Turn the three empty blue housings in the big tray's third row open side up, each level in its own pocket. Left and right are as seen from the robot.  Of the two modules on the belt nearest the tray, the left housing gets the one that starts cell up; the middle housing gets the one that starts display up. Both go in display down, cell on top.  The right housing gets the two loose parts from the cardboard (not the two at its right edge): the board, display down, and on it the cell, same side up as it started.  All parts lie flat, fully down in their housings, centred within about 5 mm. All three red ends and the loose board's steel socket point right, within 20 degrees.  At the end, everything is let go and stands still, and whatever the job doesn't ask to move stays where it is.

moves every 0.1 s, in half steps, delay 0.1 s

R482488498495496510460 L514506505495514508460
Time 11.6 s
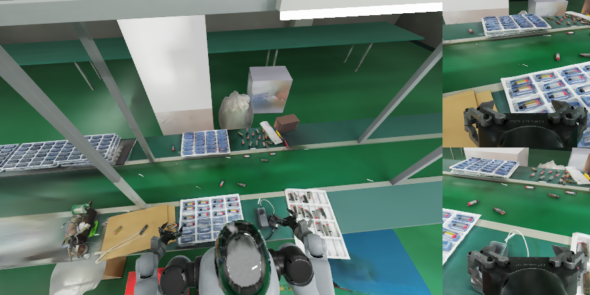C550 R585785347473559576594501534102e592743202 L420784332519558579598496480102e426733186

R462476496490492521460 L527512511490526515460
R454472499490490523460e552488519 L535514513488530517460
R452478499490490521461e559480518 L535514513488530515462e389464541
R452488493488490519474 L535512513490532515474e384456551
R448488493488490523486 L533518509488532517486
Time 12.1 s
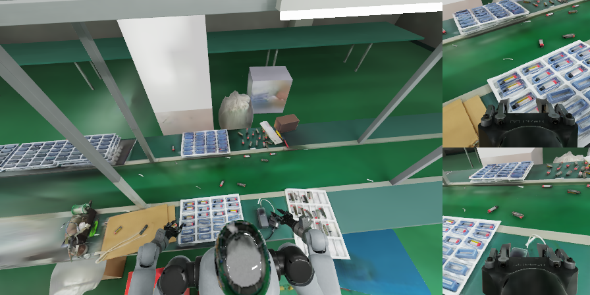C550 R574780346456558568590521539043e601741206 L426787335528567569590506458044e407729194

R448492493488490523500e584444524 L533518509488530517500
R451496491486488521500e579448530 L533516513488530517500
R449496489486488521500 L533516511488532517500e402448593
R450496493486490521500 L531516513488532517500e403436603
R448492495488490523500e550476539 L529520509488530517500
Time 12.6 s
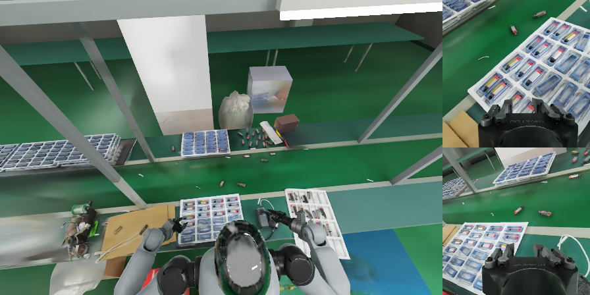C550 R560776344438554557579545543035e617733213 L435791337534579552573513433036e383719214

R448494495488490523500 L529518511488530517500
R448496493488490523500 L531518511488530517500e437428628
R448492497488490523500e544482546 L529516513490530517500e448410642
R448492495488490523500e553472553 L527520509488532517500
R448498493488490521500 L525522509488530519500
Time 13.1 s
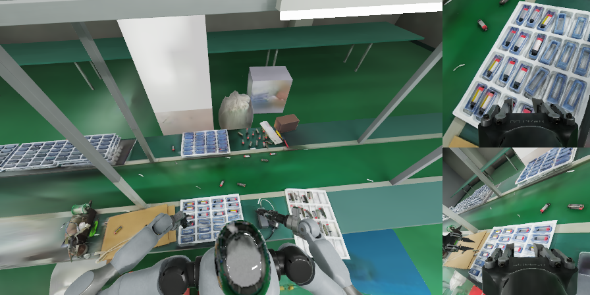C550 R546772343422543546562565543035e627730223 L443795340533588534549514414036e367701247

R470502495493494511500 L523520514490530519500
R494502501e531464527 L525520512488532517500
Re536448526 L523522512488530519500e547408653
R503508494 L525520514490530519500e562416647
R502504498 L521522514490530519500
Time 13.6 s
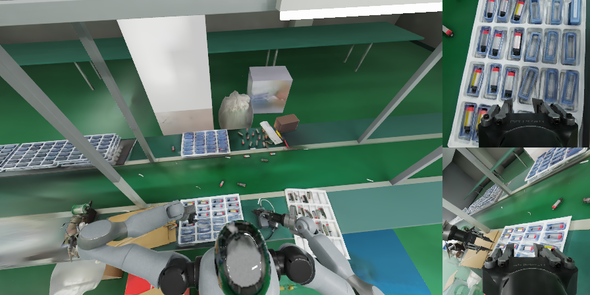C550 R540772343418539541556571543035e635723231 L450800343525596515520510403036e371677286

Re524460520 L519522512488526515500
Re533444531 L513512511493516509500e557460572
R501508494 L509512509495514508500e556460560
L505514507495516510500
Re522458526 L505514507495512510500
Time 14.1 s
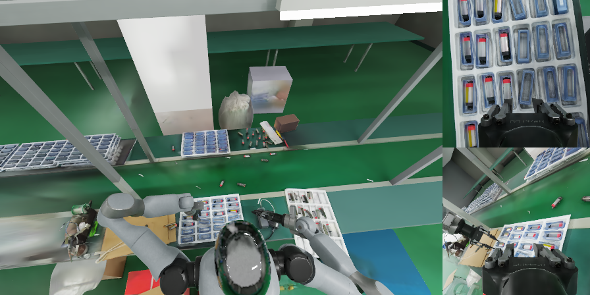C550 R541772342418540541556571543035e639717234 L454804345516599504500504400036e387665309

Re525450531 L507512507497510506500
R498504498 L508508505498508504500e547472535
L504508502497508506500e555468538
L497510506497510508500
Re514468521 L500512504495510506500
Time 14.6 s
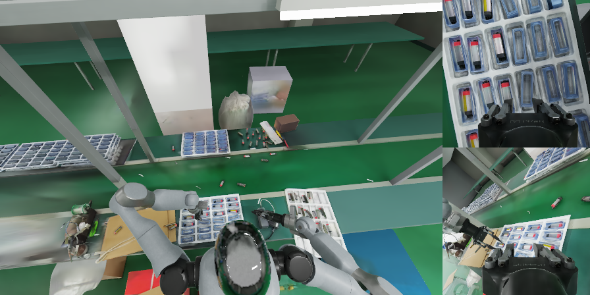C550 R541772342418540541556571543035e641713236 L456806346511599500490501400036e398661319

Re514468521 L500508502498506504500
Le521488510
Le516488506
hold
hold
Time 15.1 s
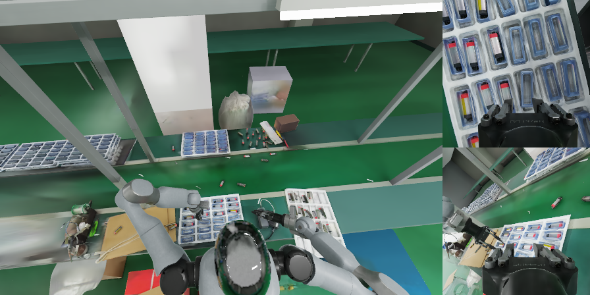C550 R541772342418540541556571543035e642709239 L456807346509600498487499401036e403659322

hold
hold
hold
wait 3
L502504498
L504508496
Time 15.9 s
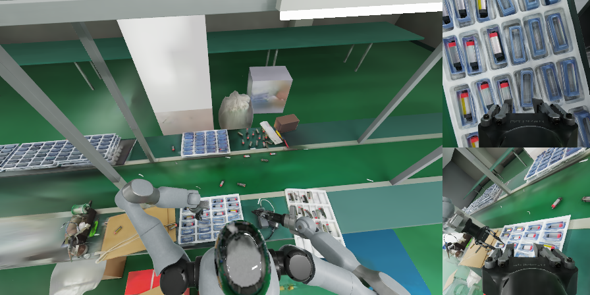C550 R541772343418540541556571543035e643709239 L456808346509600498487499401036e403659322

L503510494
L505510494e519492510
L505510494e525490512
L501508494
L501508494
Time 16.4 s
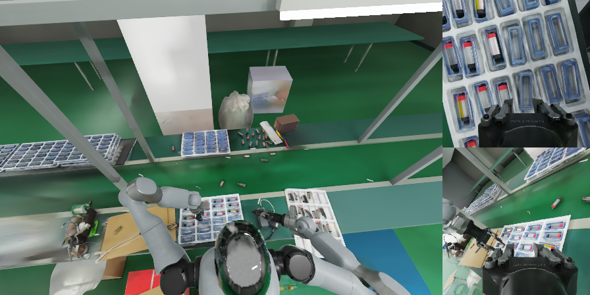C550 R541772343418540541556571543035e643709239 L457810345509600498487499401036e406659324

L505512492
L505510492
L505510494e519494510
L505510494e523494512
L498510496
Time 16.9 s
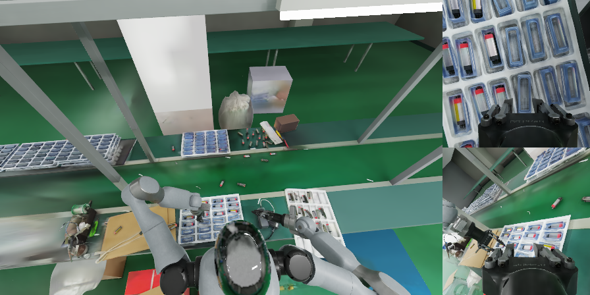C550 R541772343418540541556571543035e643709239 L458812344509600498487499401036e408660326

L500510496
L503512494
L503510494
L502510496e515500510
L502512496e519500512
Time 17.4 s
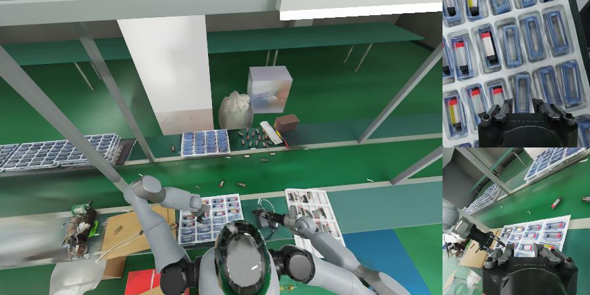C550 R541772343418540541556571543035e643709239 L458815343509600498487499401036e410660328

L500512496
L500512496
L502512498500498500500
L502510498
L502510498
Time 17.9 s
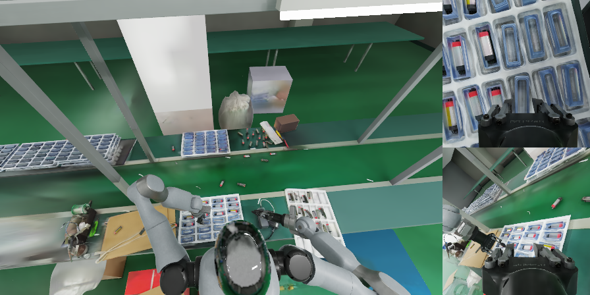C550 R541772343418540541556571543035e643709239 L458817342509600498488499401036e412661330

L502508500
L502504500e512498505
Le512496505
hold
hold
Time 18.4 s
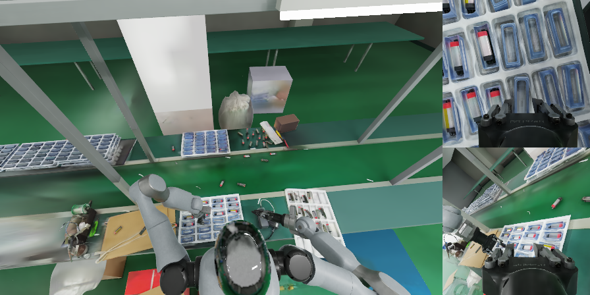C550 R541772343418540541556571543035e643709239 L458819342509600498488499401036e413662331

hold
hold
L500500500500500500484
L500500500500500500484
L500500500500500500489
L500500500500500500494
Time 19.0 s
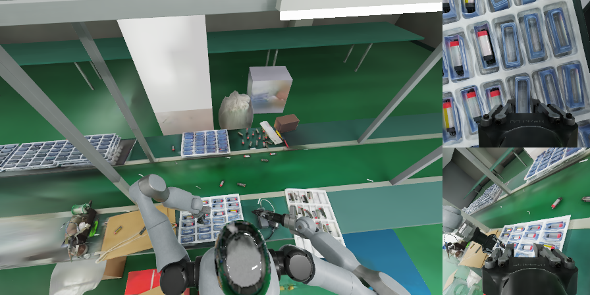C550 R541772343418540541556571543035e643709240 L458819342509600498488499401026e413662330

L500500500500500500494
L500500500500500500494
R478492496493496509500 L500488500500500500504
R456484494488492521500 L500476500
R446486493490490523500 L500472498
R446494493490490523500 L500472496
R446496493488488523500 L502468496491490489500
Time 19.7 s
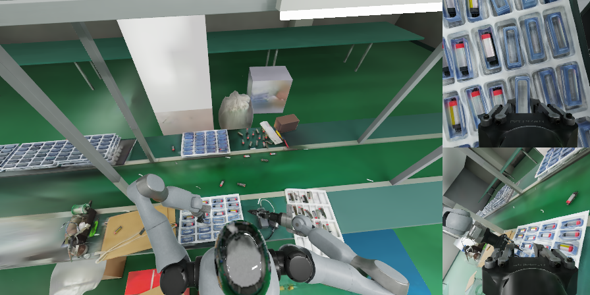C550 R532769342411530535543581540035e646705253 L459814343509600498488499401026e412659328

R453498491488488519500 L505464494484480478500
R471506491493490509500 L497480506491486487500
R462518476489486509500 L504480504491488487500
R453502487486490519500e464492621 L512470497484482478500
R443500488488488521500 L512466505484476474500
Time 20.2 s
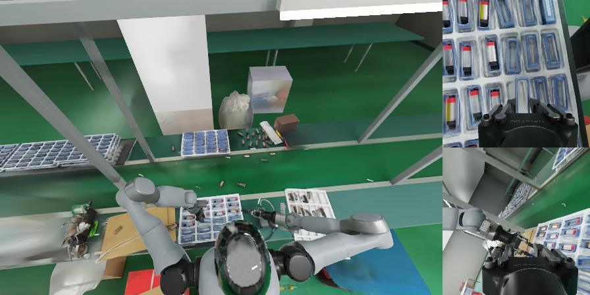C550 R521767341405516526525591534035e645688293 L461807341524596489499488401026e404657322

R445500491488488523500 L512466505484476476500
R445500491488488523500 L514468501484478476500
R444500495488488523500 L516468504484478474500
R456500498490490517500 L516468502482478474500
R468502499493494513500 L516470500482478476500
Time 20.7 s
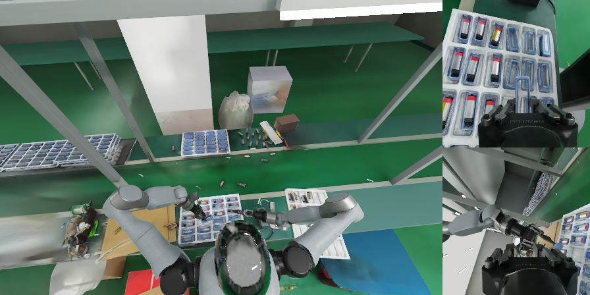C550 R507765340401498516502597526035e634694317 L465798341549585482515471405026e393661314

R484500498497498508500 L518470502484478476500
R496502498e479490528 L520470500484478476500e463534472
Re479482526 L522470500482478474500e463536472
L522470498482478474500
L522472500484478476500
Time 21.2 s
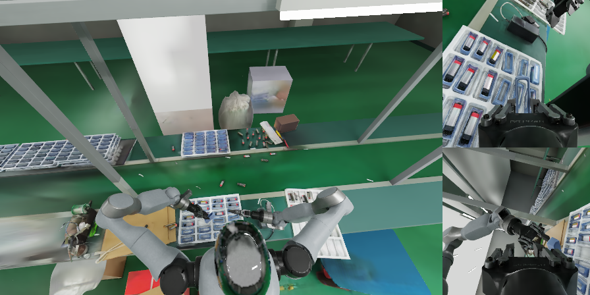C550 R504765340401494515497597524035e628696325 L471789340571568482525452416026e384668307

L524470498482478476500
Re486488517 L524472498482478474500
Re482486520 L522472498482478474500
L522472496482478474500
L524472498482480474500
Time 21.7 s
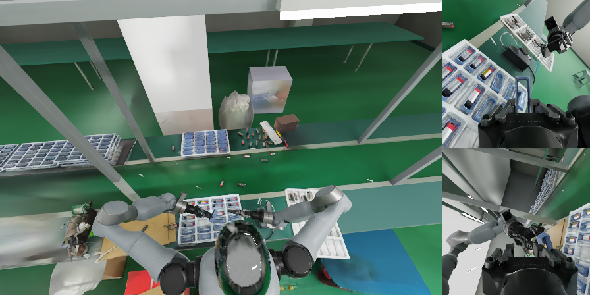C550 R504765340401494515497597524035e626694327 L478781340587547489528433431026e378676302

L526472497482480476500
L526472497484478476500
Re484488517 L529472495482478474500
Re482488518 L529474493480480474500
L529472495482480474500
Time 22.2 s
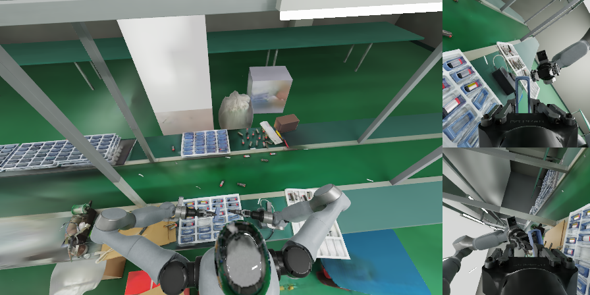C550 R504765340401494515497597524035e625694328 L485774340597525502523417449026e375683298

L528472497482478474500e488536483
L531474495482480474500
L529476495484482476500
L519484496489488485500
Re486490515 L517488496491490487500
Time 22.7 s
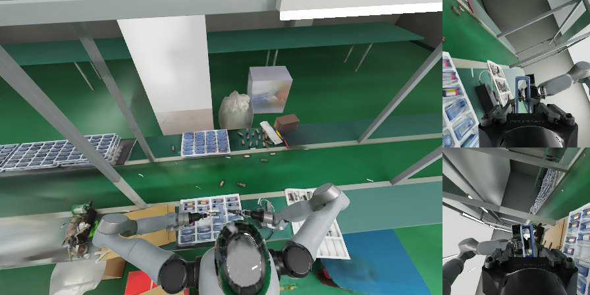C550 R504765340401494515497597524035e624693329 L491768340598506518512407465026e373691296

Re485490515 L518486500493490487500
L519488496493492487500e510506523
L514488499493492489500e513502527
L511496495493496493500
L510494497495496491500
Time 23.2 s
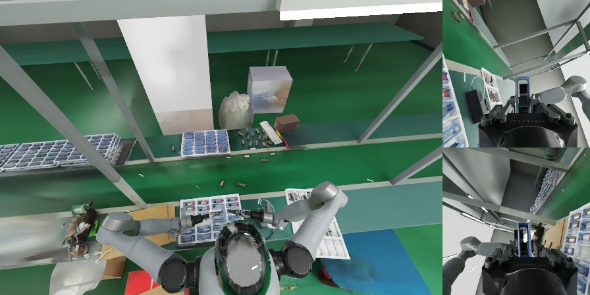C550 R504765340401494514497597524035e622692331 L495765341596498527506404472026e375693300

L512496499495494491500
L514496499495494491500e514506525
Re487492511 L510494499497496494500e517496530
Re489492511 L505498494
hold
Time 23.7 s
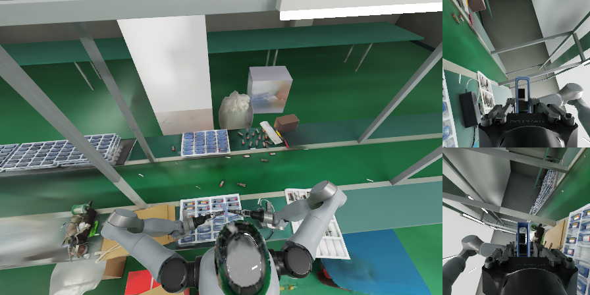C550 R504765340401494515497597524035e621691332 L497764341595493531501403476026e377694304

hold
hold
hold
hold
hold
hold
